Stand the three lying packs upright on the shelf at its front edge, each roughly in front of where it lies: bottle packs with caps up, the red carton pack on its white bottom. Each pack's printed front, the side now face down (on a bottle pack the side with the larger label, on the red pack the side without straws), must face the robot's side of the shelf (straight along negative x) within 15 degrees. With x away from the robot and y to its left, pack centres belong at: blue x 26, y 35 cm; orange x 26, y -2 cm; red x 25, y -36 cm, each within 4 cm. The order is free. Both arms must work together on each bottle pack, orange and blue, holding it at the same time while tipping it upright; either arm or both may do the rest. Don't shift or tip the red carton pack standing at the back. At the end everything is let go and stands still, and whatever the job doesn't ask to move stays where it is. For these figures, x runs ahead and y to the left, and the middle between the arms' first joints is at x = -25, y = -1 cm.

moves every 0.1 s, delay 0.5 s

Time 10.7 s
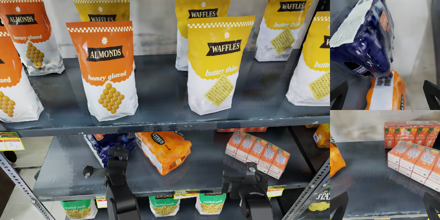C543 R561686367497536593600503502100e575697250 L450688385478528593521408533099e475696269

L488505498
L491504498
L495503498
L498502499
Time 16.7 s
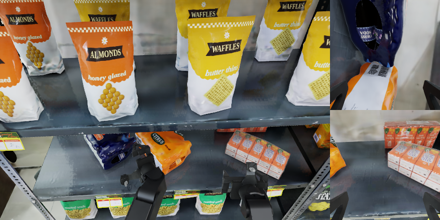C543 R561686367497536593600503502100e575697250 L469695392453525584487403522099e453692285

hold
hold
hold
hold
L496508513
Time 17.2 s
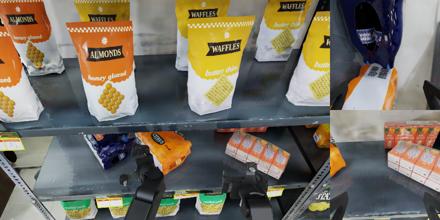C543 R561686367497536593600503502100e575697250 L468695393452525584488403522099e452692285

L493515523
L491516523
L491516518
L492516515e495491516
L493515513e494491516
L494509512
L498509509
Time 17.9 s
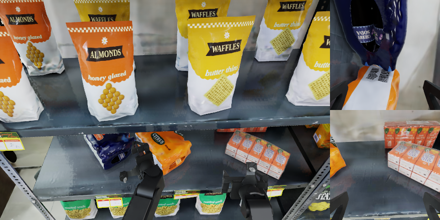C543 R561686367497536593600503502100e575697250 L467698398453523585489403521099e451690289

L501508507
L501505505
L503505502
L504507501
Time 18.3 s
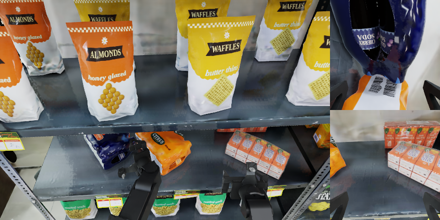C543 R561686367497536593600503502100e575697250 L463702404452524584489403521099e450687295

L504508500e498497505
L505507500e498496505
L504504500
L500505498
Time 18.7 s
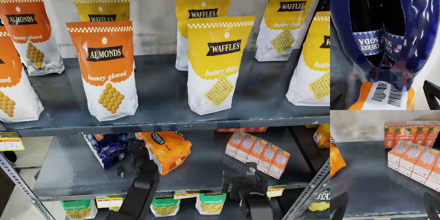C543 R561686367497536593600503502100e575697250 L462705407451524584490403522099e449686297

L500505498
L500505498
L500505498
L500505498
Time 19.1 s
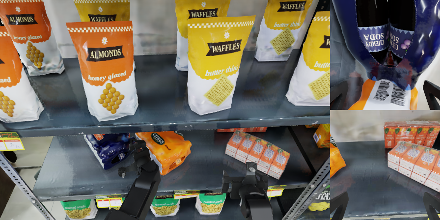C543 R561686367497536593600503502100e575697250 L463706407452524584488403521099e448685299

L500504499
L500503499
L500503499
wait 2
L500503500
L500506500
L500506500
L500506498
L501506497
L501506497
L501506497
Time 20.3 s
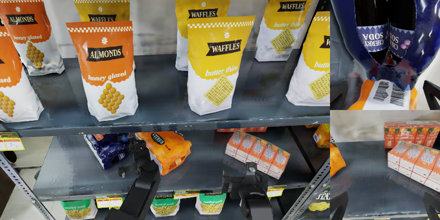C543 R561686367497536593600503502100e575697250 L463706408452523584488403520099e448685299

L501506497
L501506497
L501506497
L500506497
L501506497
L501506497
L501506497
L501506497
L501498497
L501490497
L499491501
L497493506
L496495510
L495497512501501499500
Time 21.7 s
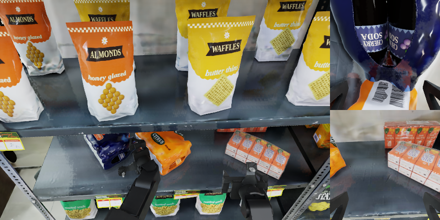C543 R561686367497536593600503502100e575697250 L463706408452523585489403520098e448684299

L494498511
L500500500500500500500
L500500500500500500500
L503497501
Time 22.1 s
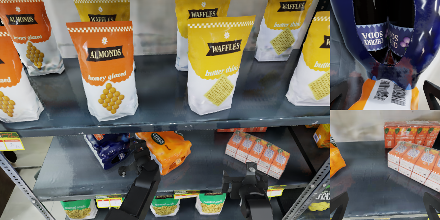C543 R561686367497536593600503502100e575697250 L463706408452525584489403522099e448684299

L501497500
L500497500
L500497500
L500497500
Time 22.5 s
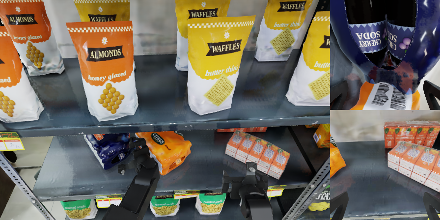C543 R561686367497536593600503502100e575697250 L462706410453525584489403523099e448683301

L500498500
L500498500
L503498495
L505498489
L507497486
L508497488
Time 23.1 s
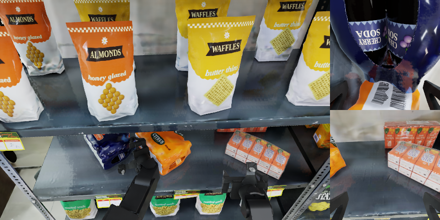C543 R561686367497536593600503502100e575697250 L463706410453525585489403522099e448683301

L507496491
L506496493
L506495494
L505495495
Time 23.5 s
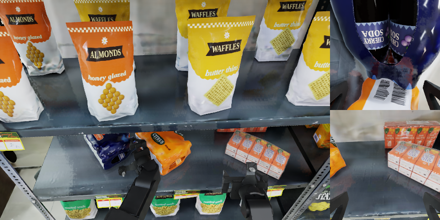C543 R561686367497536593600503502100e575697250 L464706408453525585488403522099e448685299

L506495495
L505495494
L505495497e496499501
L503495500e496498503
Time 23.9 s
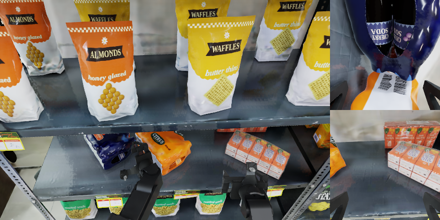C543 R561686367497536593600503502100e575697250 L466706404453526585488403523099e448687296

L501494503
L501494503
L500494503
L500495503
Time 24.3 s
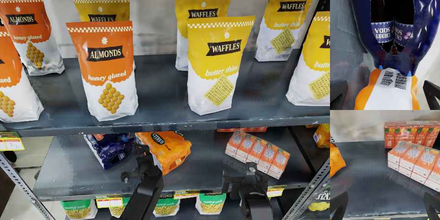C543 R561686367497536593600503502100e575697250 L467706401453526585488403523099e448688294

L500496502
L500498501
L500498501
L500498501
L500498501
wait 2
L500498501
hold
L496497507
L493494514
L489493518
L486497517
L487505512
L489510509
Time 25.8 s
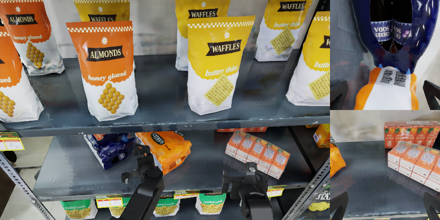C543 R561686367497536593600503502100e575697250 L467706401454525585489403522099e447687294

L492512508
L492511508
L494508508
L495506507
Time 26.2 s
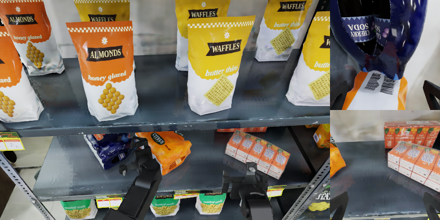C543 R561686367497536593600503502100e575697250 L465701407455523586490403521099e446684299

L496506507
L496505507
L496505506
L497505506
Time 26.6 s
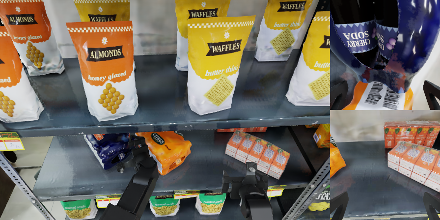C543 R561686367497536593600503502099e575697250 L462704411454524586490403522099e446682302

L498504504
L498502505
L499501506
L499501506
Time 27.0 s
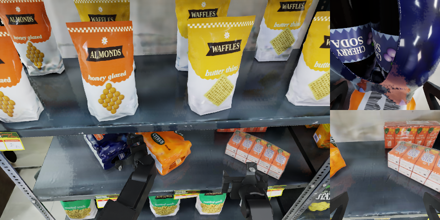C543 R561686367497536593600503502099e575697250 L460704414454524586490403522099e446681304

L500500504
L502499502
L502498502501499498460
L503498501501499498460
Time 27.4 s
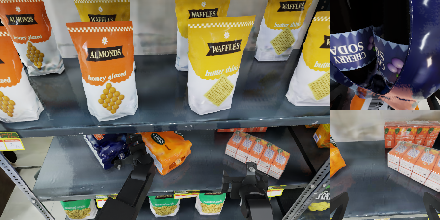C543 R561686367497536593600503502099e575697250 L459705415454524585491403523099e446680305

L501498501501499498466
L501497501501499499466
L501497501501500499466
hold
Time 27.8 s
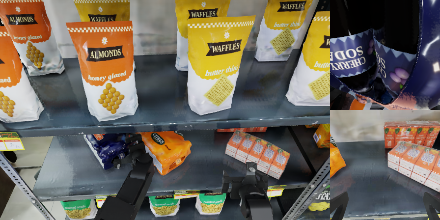C543 R561686367497536593600503502099e575697250 L458706416454525585491403523097e446679306

hold
hold
hold
L501499494500503500490
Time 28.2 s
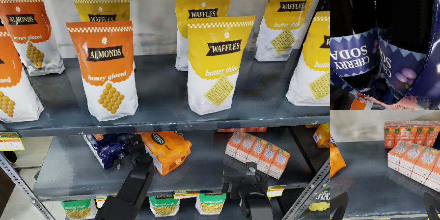C543 R561686367497536593600503502099e575697250 L458706416454525585489403523094e446679306

L503499488500507500490
L505499480501511500490
L505498476501513501490
L504499470501516501490
L504499466501518501490e471516460
L502497464501519501490e471513459
L500496464501517500490
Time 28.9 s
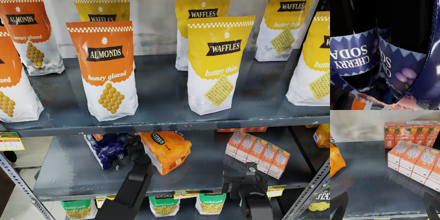C543 R561686367497536593600503502099e575697250 L458706414458526587489403524094e444681303

L496496464502517500490
L494499464501518501490
L491500464500518502490
L490500464500517502490e469496465
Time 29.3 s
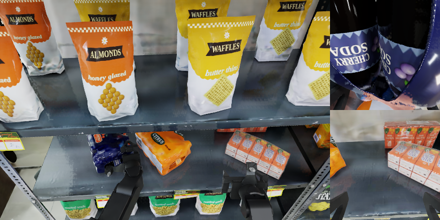C543 R561686367497536593600503502099e575697250 L458706404478526594495403526093e433686290

L489501465500517502490e474496464
L488498467501516500490
L485499467500517501490
L481501468500516502490
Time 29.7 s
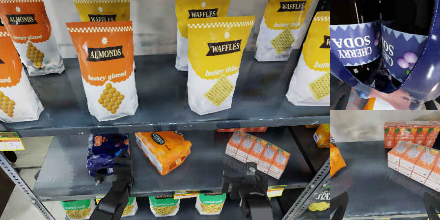C543 R561686367497536593600503502099e575697250 L456706391501525597499403525090e420687276

L478502470500516502490e475486473
L478502471499516501490e480488473
L476500474499514501490
L474502474499515502490
